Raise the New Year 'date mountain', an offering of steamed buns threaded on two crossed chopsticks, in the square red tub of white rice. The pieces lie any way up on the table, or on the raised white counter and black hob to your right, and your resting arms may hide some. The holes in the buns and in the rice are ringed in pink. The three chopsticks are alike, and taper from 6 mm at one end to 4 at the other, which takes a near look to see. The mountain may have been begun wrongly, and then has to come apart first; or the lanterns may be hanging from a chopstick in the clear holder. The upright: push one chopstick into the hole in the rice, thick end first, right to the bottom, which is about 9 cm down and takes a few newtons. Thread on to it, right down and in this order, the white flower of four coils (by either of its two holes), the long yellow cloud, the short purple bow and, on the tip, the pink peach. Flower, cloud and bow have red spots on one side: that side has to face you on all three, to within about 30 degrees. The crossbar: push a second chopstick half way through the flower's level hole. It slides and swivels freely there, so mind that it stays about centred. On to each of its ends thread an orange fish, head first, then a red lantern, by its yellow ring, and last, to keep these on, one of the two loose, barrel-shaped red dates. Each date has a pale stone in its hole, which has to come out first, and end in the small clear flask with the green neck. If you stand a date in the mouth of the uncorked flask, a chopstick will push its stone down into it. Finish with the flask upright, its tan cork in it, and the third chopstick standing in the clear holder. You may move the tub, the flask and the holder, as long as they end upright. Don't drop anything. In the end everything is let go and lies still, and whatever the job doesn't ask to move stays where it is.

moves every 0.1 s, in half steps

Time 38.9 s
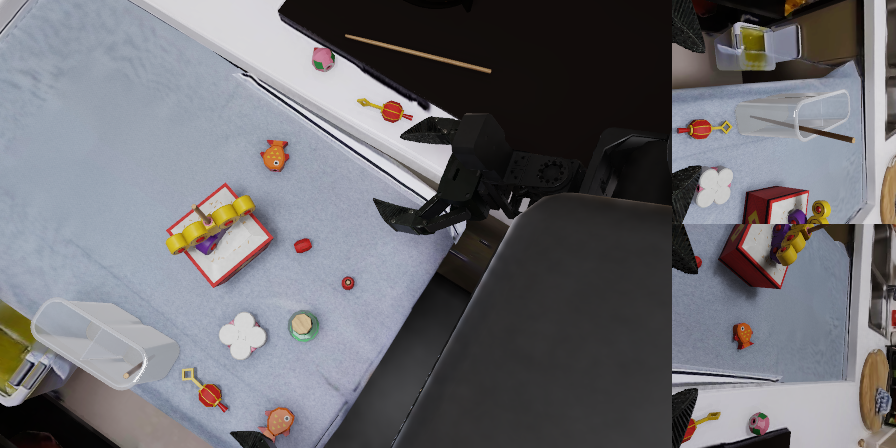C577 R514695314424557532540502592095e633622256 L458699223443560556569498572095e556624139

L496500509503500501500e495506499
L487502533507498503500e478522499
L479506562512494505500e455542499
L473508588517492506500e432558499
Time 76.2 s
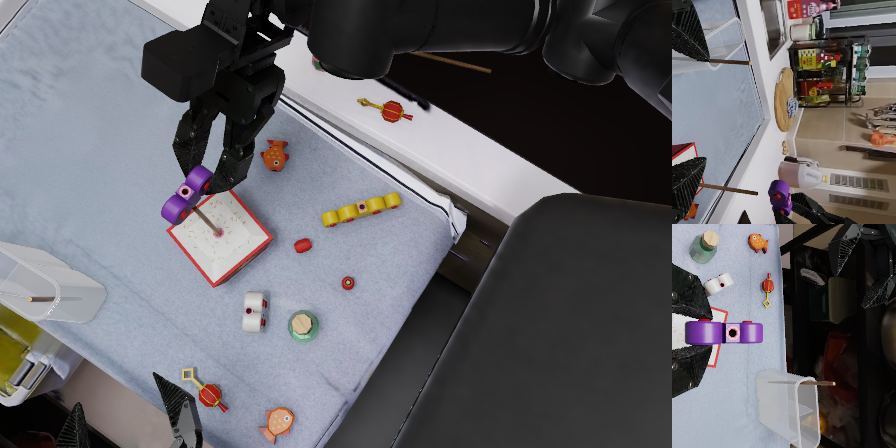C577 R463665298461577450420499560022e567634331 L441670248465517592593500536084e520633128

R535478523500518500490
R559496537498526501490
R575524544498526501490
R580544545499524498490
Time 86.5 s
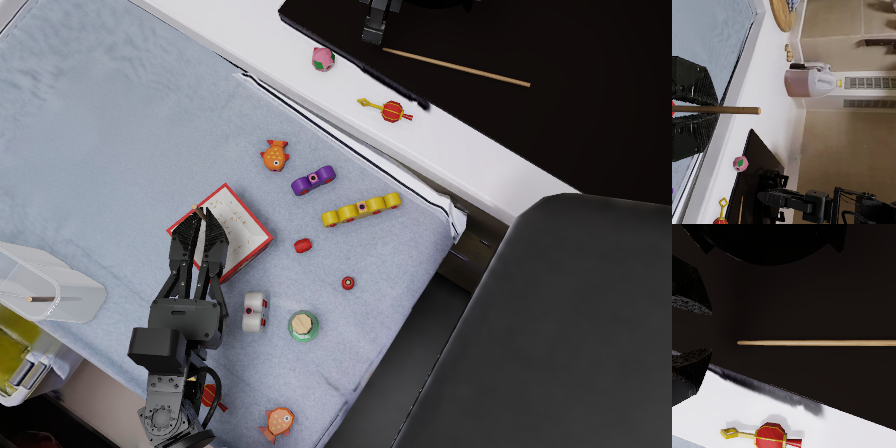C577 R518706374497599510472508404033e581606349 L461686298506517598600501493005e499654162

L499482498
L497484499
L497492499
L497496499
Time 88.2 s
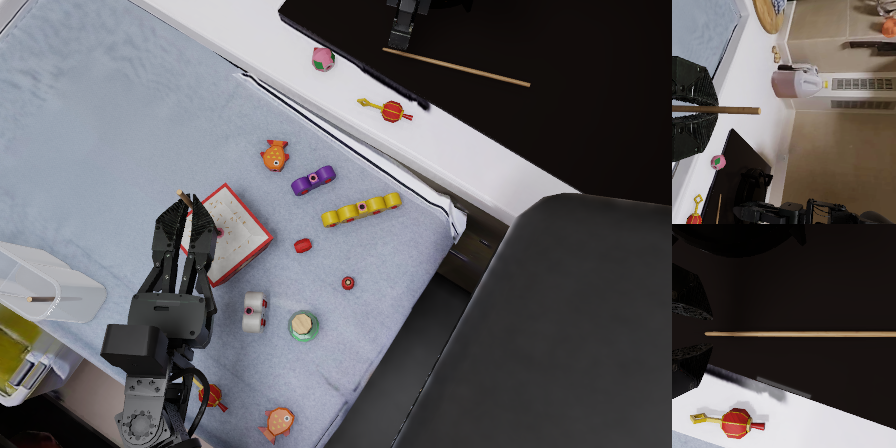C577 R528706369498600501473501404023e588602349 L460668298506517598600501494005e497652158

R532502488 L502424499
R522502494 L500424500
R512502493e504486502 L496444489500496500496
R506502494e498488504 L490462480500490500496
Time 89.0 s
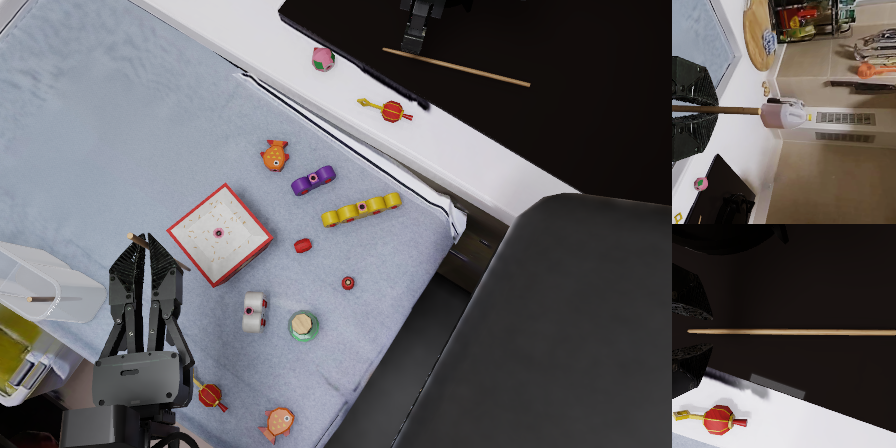C577 R532706368499600500473500404023e590599349 L452653279488515598599501512005e506646143

L455534373497476499496
L457546377496476498496
L464558393495478496496
L471564408495478496496
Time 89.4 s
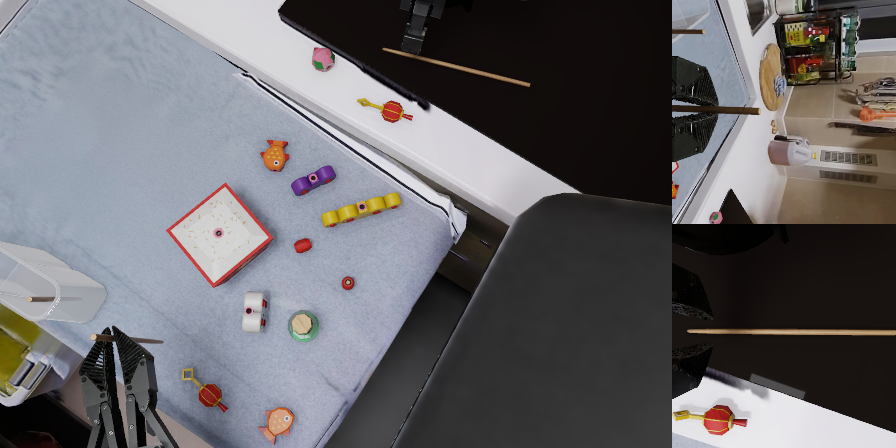C577 R532706368499600500473500404023e590599349 L443660257472516595596501528005e519637133

L480560435496484498496
L487552459498488497496
Re495490503 L494536478499492498496
Re495488503 L499526487
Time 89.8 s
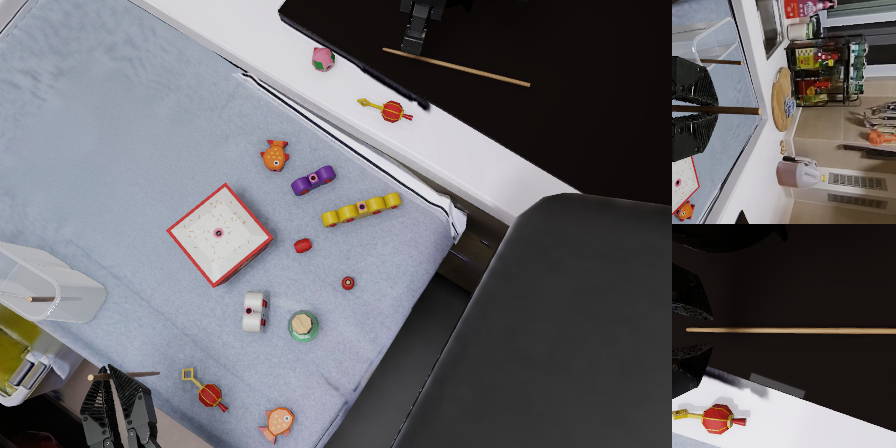C577 R532706367500600500473500404023e590598350 L440668249465517592593501536005e525636132

R500496504 L502516496
R498496504 L504510500
L504504502
L503504501
L503504501
L503504501
L503504501
L503504501
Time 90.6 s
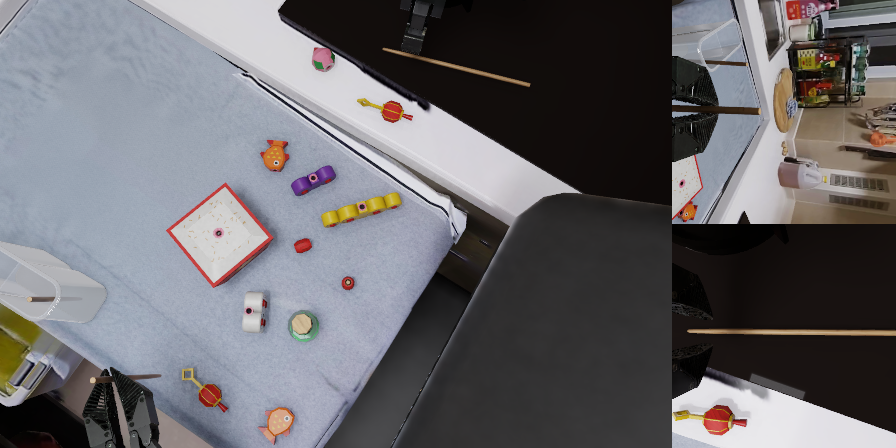C577 R532706368499600500473500404023e590597350 L440669248464517592593501536005e525636132

hold
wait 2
R500506500500500500492
R500512500499500498492
R501514497499500498494
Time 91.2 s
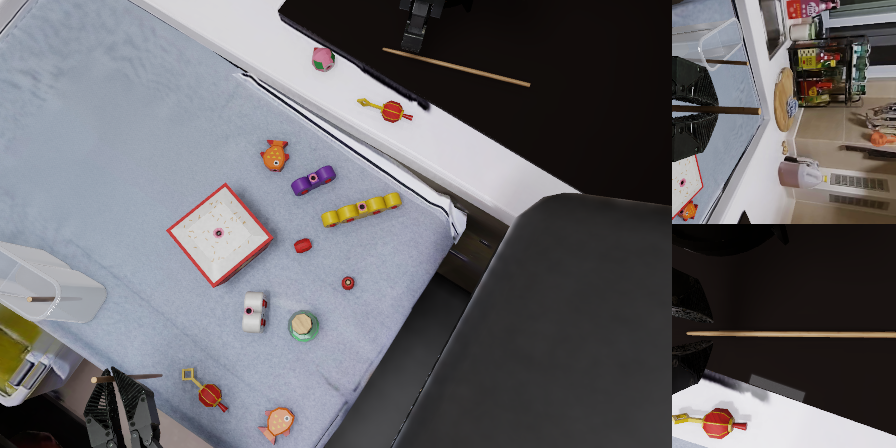C577 R532707368500600500473500404017e589598350 L440669248465517592593501536005e525636132

R500514496
R501516497
R502516496
R502516496
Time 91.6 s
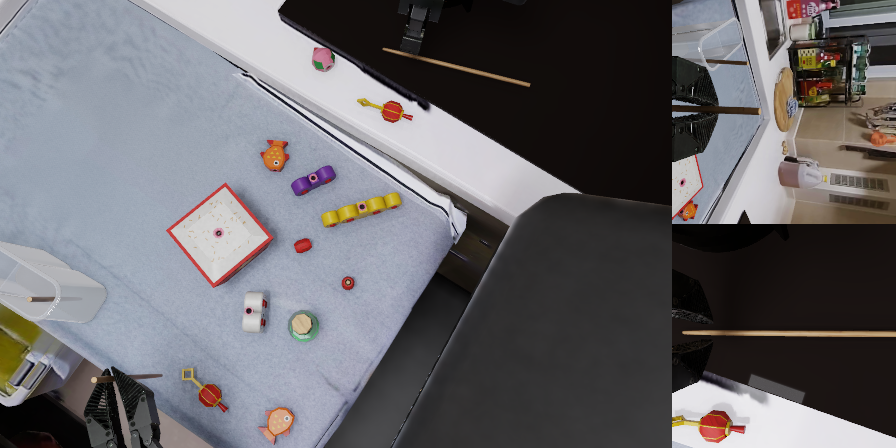C577 R532709368500600500473500404016e589599350 L440669248465517592593501536005e525636132

R502516496
R501514495
R501516495
R501518497
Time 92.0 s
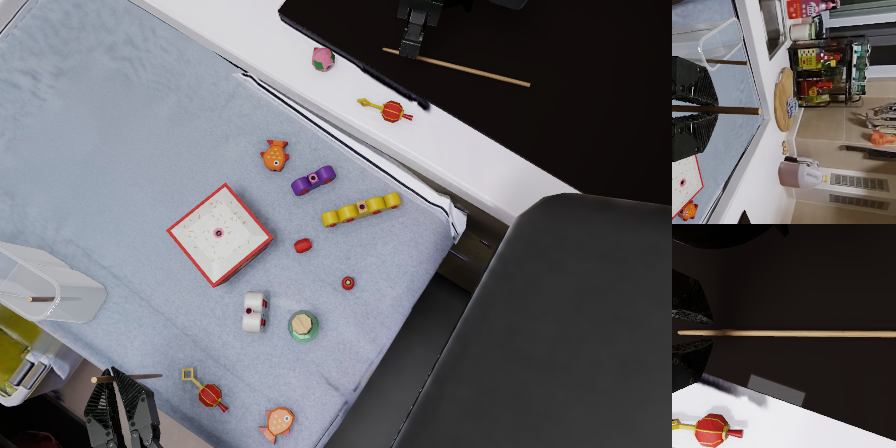C577 R531712368500600500473500404016e588600350 L440669248465517592593501536005e525636132

R502516496
R502514496
R502516496
R502516496
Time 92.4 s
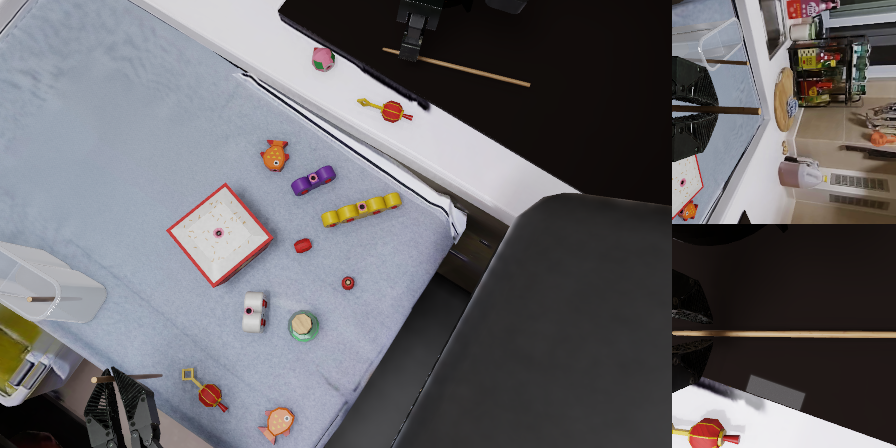C577 R532714368500600500473500404016e587601349 L440669248465517592593501536005e525636132

R501516495
R500516496
R501514495
R502512496
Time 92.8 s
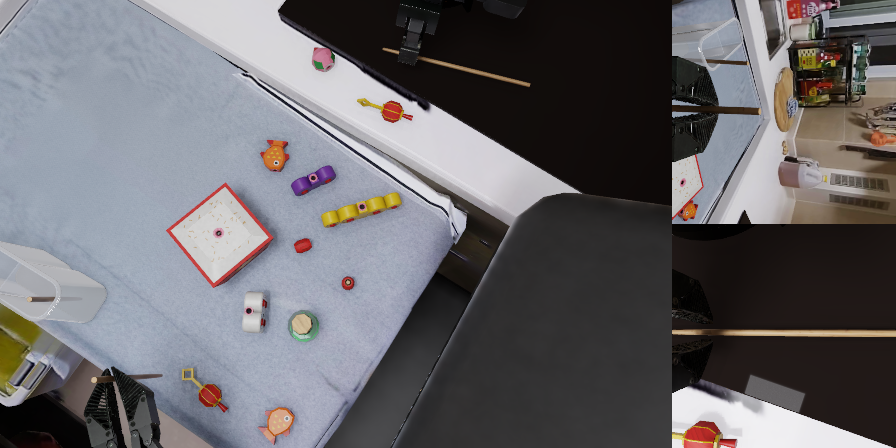C577 R531716368500600500473500404016e587602349 L440669248465517592593501536005e525636132

R502510496
R502508496
R501508497
R501508497
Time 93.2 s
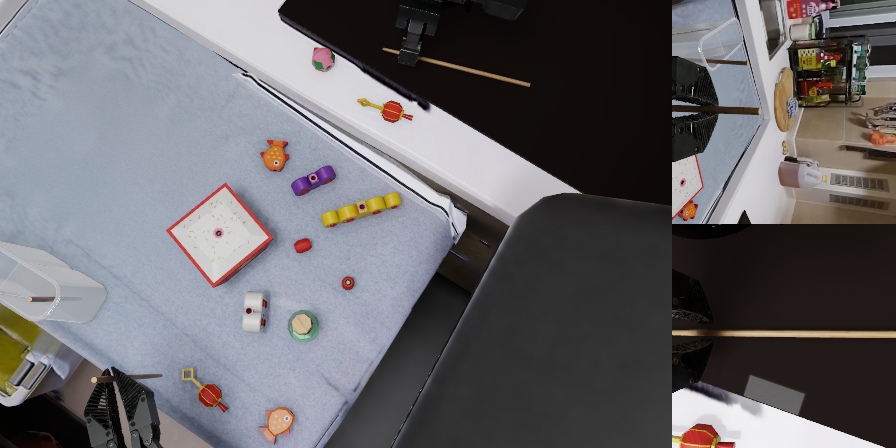C577 R532717368500600500473500404016e586603349 L440669248465517592593501536005e525636132

R500508496
R500500500
hold
hold
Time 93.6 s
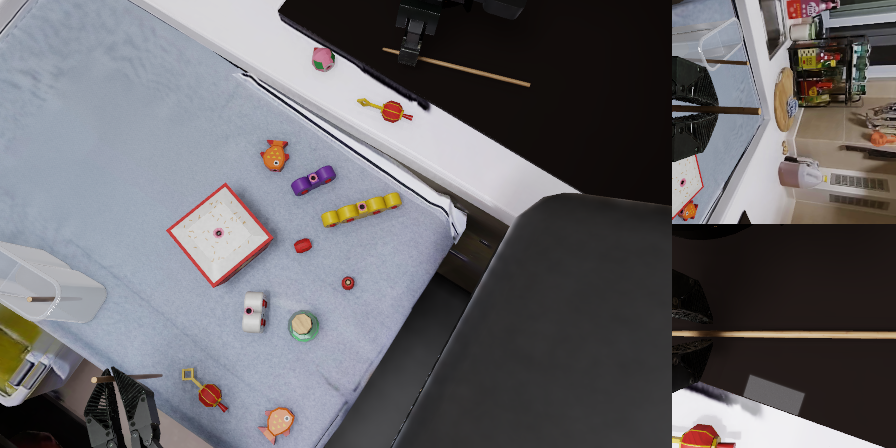C577 R532717368500600500473500404016e586603349 L440669248465517592593501536005e525636132

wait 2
R499500498
R498502497
R498502497
R498500497
R498498497
hold
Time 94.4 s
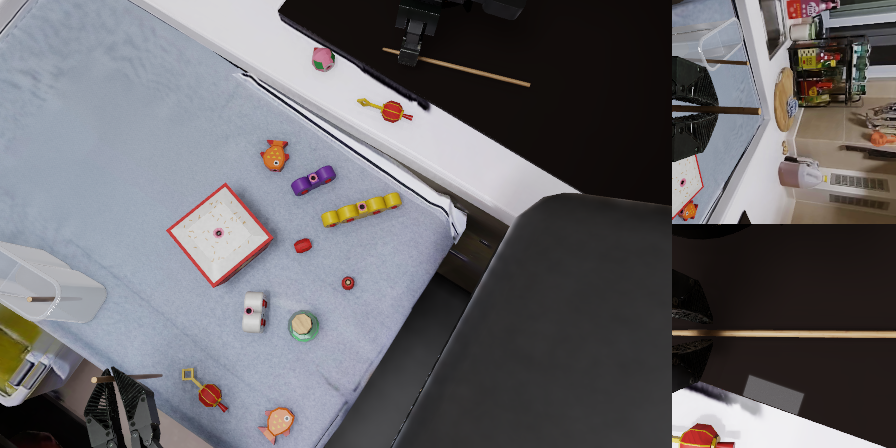C577 R532717368500600500473500404016e586603349 L440669248465517592593501536005e525636132

hold
R499502498
R499506498
R499506498
R499504498
R501500497
hold
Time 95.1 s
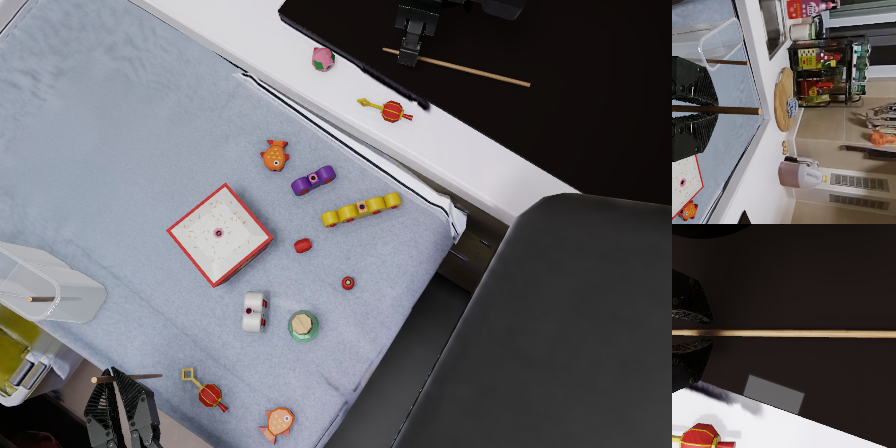C577 R531717368500600500473500404016e586603349 L440669248465517592593501536005e525636132

hold
R499504498
R499506498
R500500500
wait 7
R500500500500500500485
R500498500500500500485
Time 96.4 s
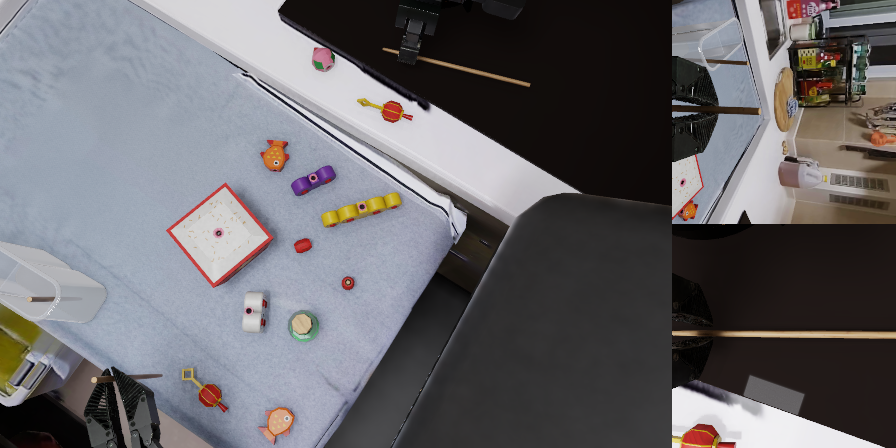C577 R531717368500600500473500404007e586603349 L440669248465517592593501536005e525636132

R499500498500500500490
hold
hold
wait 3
R501496497
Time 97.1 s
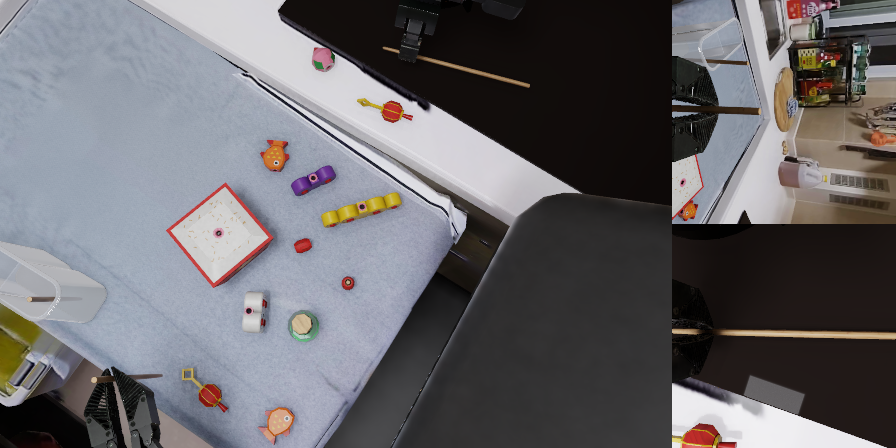C577 R531717368500600500473500404004e586603349 L440669248465517592593501536005e525636132

R501492497
R501484502
R501476506
R498476508
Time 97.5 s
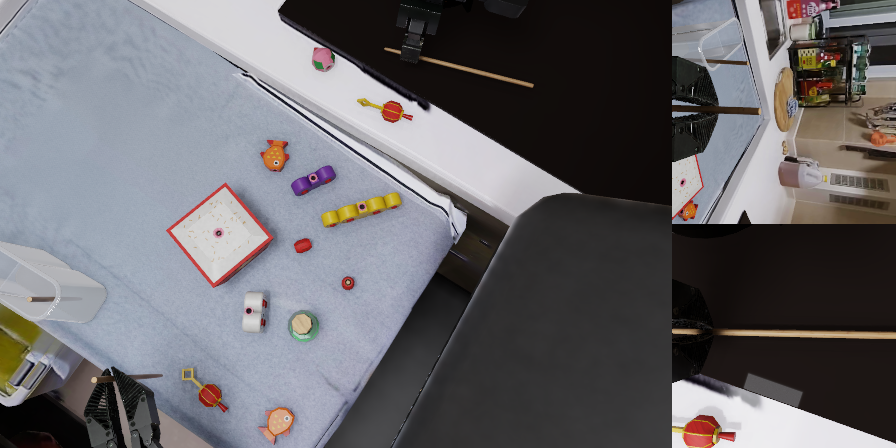C577 R532715367500600500473500404004e587602349 L440669248465517592593501536005e525636132

R498480508
R497486507
R497488507
R499492505
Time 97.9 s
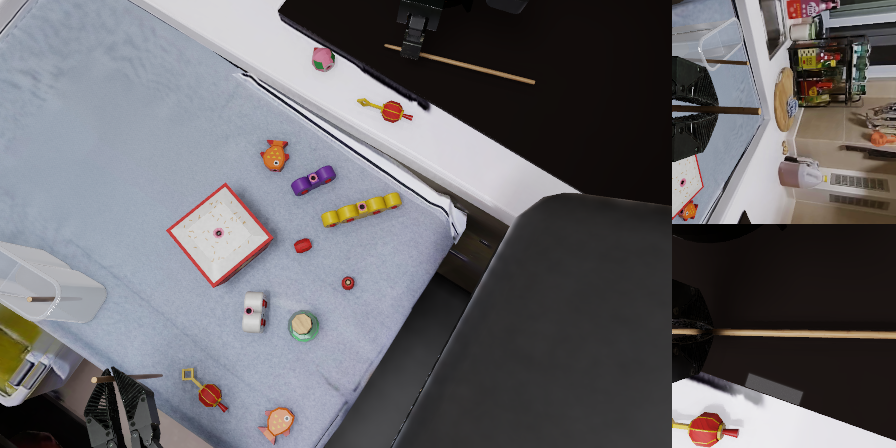C577 R532713367500600500473500404004e588601350 L440669248465517592593501536005e525636132

R499494505
R497496507
R497496507
R499496505
R499496505
R499496505
R499496505
R499496505
R499498505
R499498503
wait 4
R501486502
R501470502
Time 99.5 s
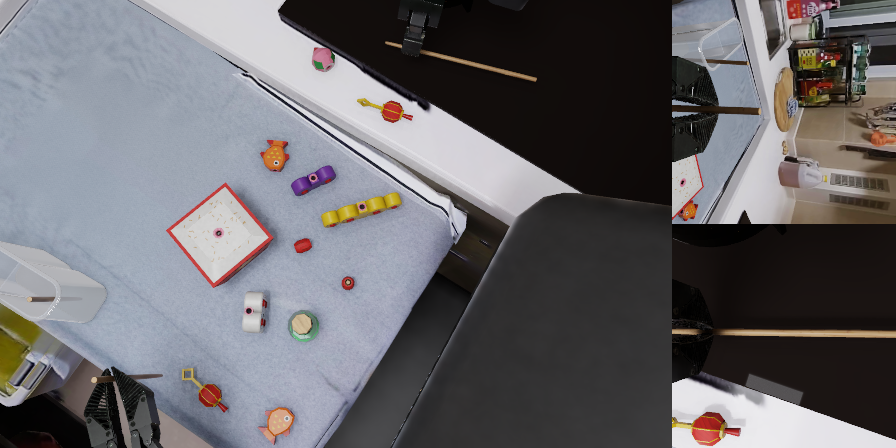C577 R532711368500600500473500404004e588600350 L440669248465517592593501536005e525636132

R492464495497500502497
R487468489493500504497
R470474465479498512497
R456478442466498518497
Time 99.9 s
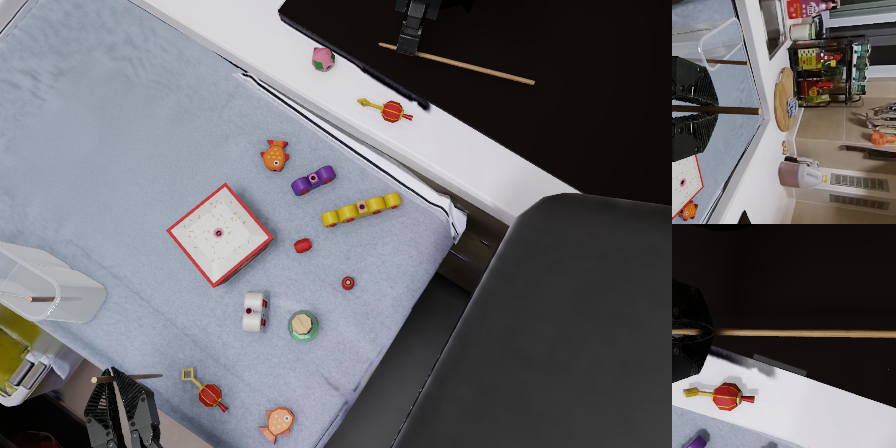C577 R528705361495599488474487404004e589597350 L440669248465517592593501536005e525636132

R447476431465500523497
R440472426465502528497
R442470423467502531497
R444470422471502534497
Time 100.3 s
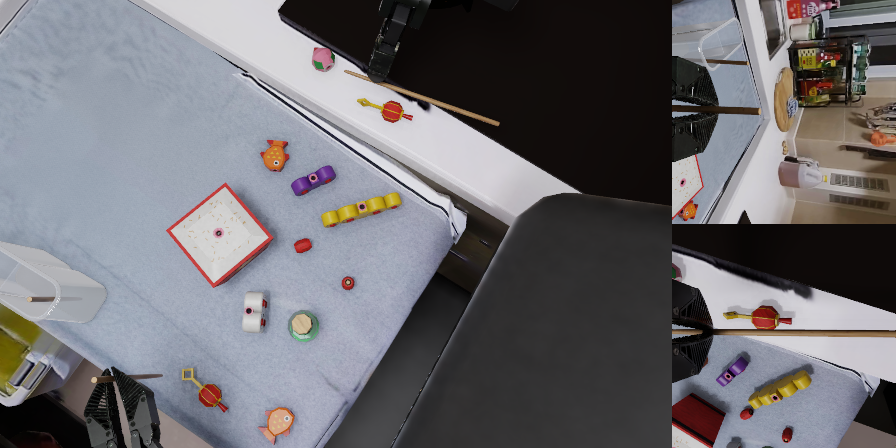C577 R514698346473589464480458411004e592596350 L440669248465517592593501536005e525636132

R447470422475502536497
R448468424478502537497
R451466425483500538497
R449464426489500539498
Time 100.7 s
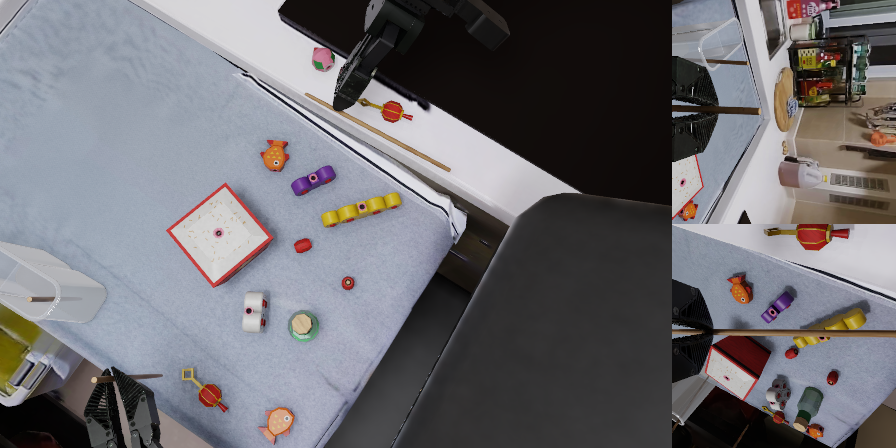C577 R499689332448571454494443418004e599594348 L440669248465517592593501536005e525636132

R450464423492498542498
R450462423494498545497
R451462425499496545497
R452462426502492546497
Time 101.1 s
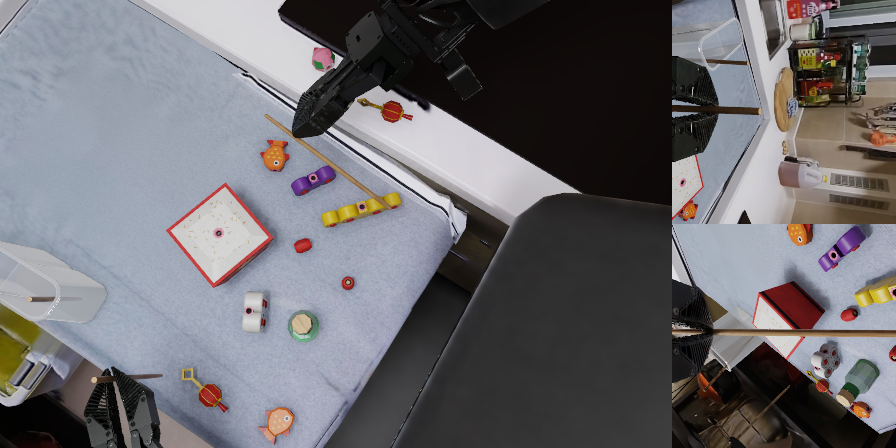C577 R486678319427549452516444419004e602595346 L440669248465517592593501536005e525636132

R447456427505488548497
R445456428508488549497
R444454433511486549497
R445456439514484550498e474574483
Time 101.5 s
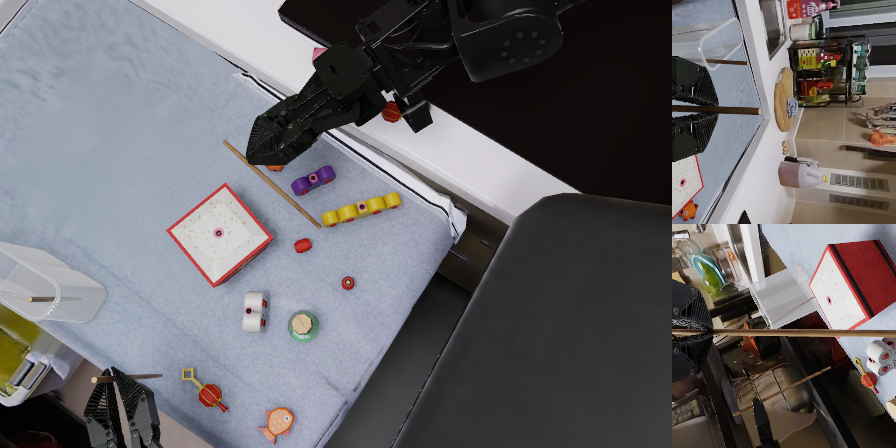C577 R474667306418524448543463417004e598605345 L440669248465517592593501536005e525636132

R445456447515480549497e465578481
R445456451514480547497
R450462460516482542497
R455462467515482537497
